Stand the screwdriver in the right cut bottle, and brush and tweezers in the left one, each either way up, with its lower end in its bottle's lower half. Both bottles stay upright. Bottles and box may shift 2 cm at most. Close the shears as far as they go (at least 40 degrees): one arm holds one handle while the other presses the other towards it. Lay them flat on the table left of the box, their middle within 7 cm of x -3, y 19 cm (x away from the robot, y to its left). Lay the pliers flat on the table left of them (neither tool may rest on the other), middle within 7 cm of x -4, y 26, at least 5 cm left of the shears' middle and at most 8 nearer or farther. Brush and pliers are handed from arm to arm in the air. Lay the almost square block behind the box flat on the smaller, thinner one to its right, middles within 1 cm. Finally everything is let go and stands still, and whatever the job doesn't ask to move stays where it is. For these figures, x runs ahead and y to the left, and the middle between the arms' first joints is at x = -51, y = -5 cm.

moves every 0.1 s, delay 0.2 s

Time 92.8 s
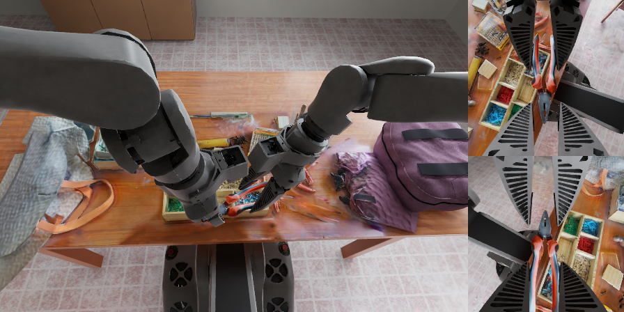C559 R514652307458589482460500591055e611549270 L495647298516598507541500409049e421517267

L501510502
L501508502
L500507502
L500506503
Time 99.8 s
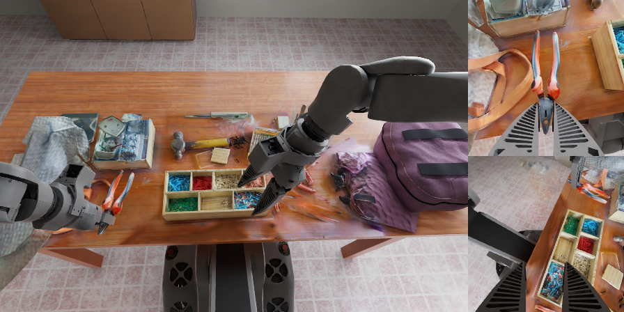C559 R514652307458589482460500591070e611549270 L420679302503598517599500485026e385539236

hold
hold
hold
hold
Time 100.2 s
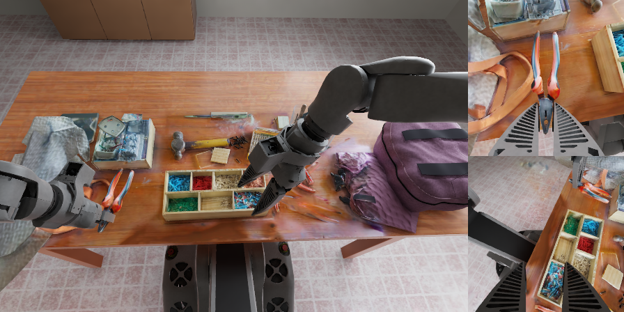C559 R514652307458589482460500591070e611549270 L420679302503598518599500486026e385538237

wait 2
L500508500
L500514500
L501515499
L500513499e507497513
L500511500e507496513
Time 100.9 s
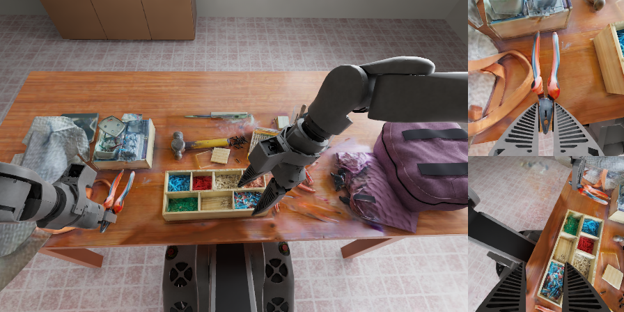C559 R514652307458589482460500591070e611549270 L420682302503598518599499487026e386539239

L500504506
L501503504
L500505500
L500505500
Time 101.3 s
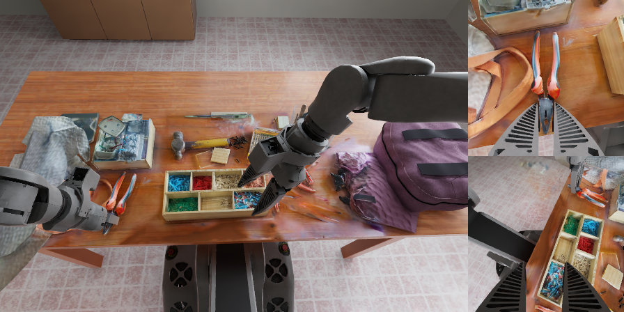C559 R514652307458589482460500591070e611549270 L420686302503598518599499487026e388538242

L500505500
L500505501
L500504501e504499506
L500502502500501501514e504498505
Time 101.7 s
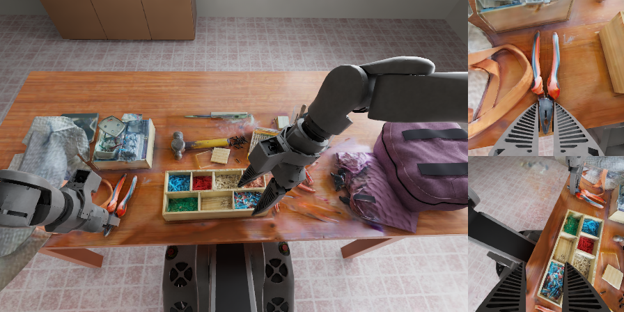C559 R514652307458589482460500591070e611549270 L420688302503598517599499487026e388539243

L500499503500501501510
L501500500500501500509
L500501497
L500501498
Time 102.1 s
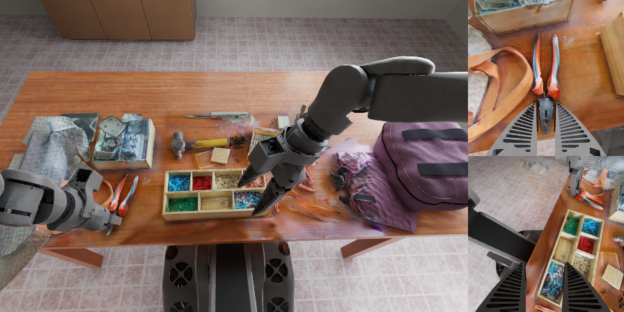C559 R514652307458589482460500591070e611549270 L420688303502598518599500486034e389538244

L500501498
hold
hold
hold
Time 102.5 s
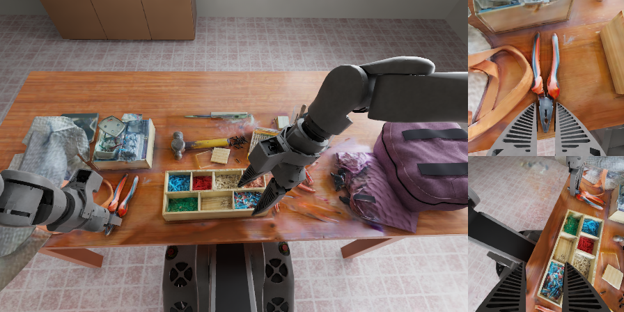C559 R514652307458589482460500591070e611549270 L420688303502598518599500486034e389538244

hold
R497500500500501501500e501501500
R490499500500502503500e501503499
R481498500500504507500e503506498
R472496501499507510500e504509497
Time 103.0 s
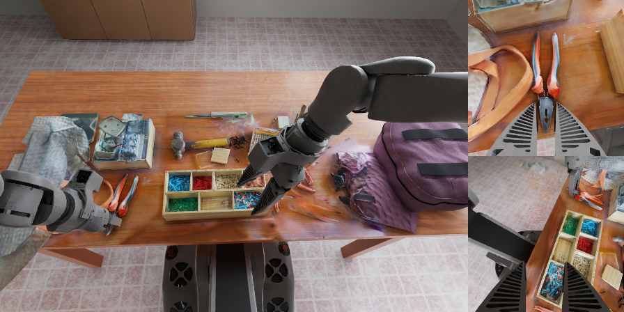C559 R513652308457588483461499592070e611550269 L420688303502598517599500486034e389538244

R465493502499509512500e505512496
R460490505499511514500e506514495
R460488508499514516500e507516493
R461485512498517517500e508517491
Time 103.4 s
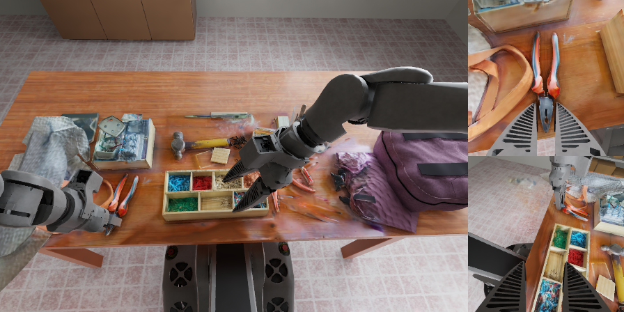C559 R500649310441580489474495596070e613554268 L420688303502598517599500486034e389538244

R464483517498520517500e509518490
R471483522497522516500e509519489
R480485526495524515500e509520488
R490488530494526513500e509520486
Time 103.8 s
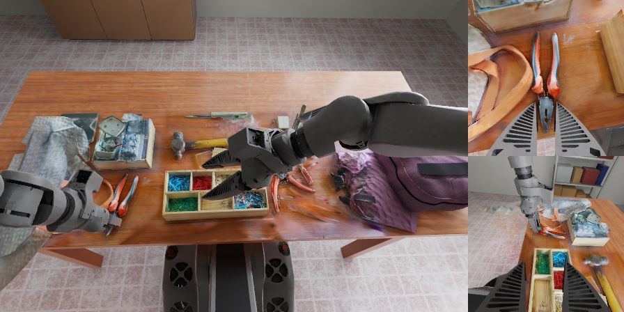C559 R485642318424564506504495600070e617560264 L420688303502598517599500486034e389538244

R502494531493528511500e510520485
R514503529492529509500e510519483
R525511527490530507500e510518482
R534517523489530505500e509516482
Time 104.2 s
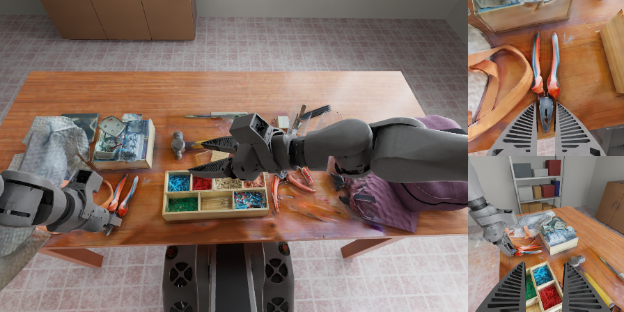C559 R485639332422554533543507590070e620567259 L420688303502598518599500486034e389538244

R542525516488529502500e509515481
R547530507487527500500e508514481
R551535498486526498500e508513481
R553538489486525497500e507511481
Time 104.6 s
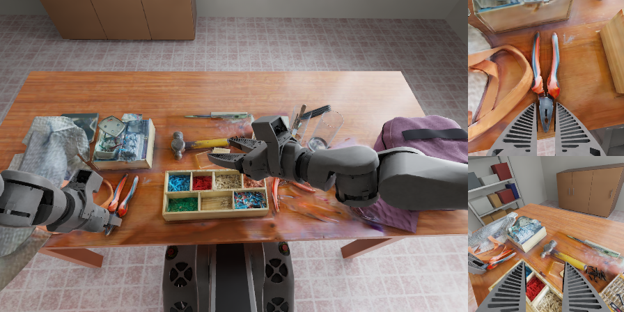C559 R502648340440559553575521562070e624573252 L420688303502598518599500486034e389538244

R552538481486522496500e507509482
R550536476486520495500e506508484
R546532473487517494500e505507486
R541529470487515494500e504505487
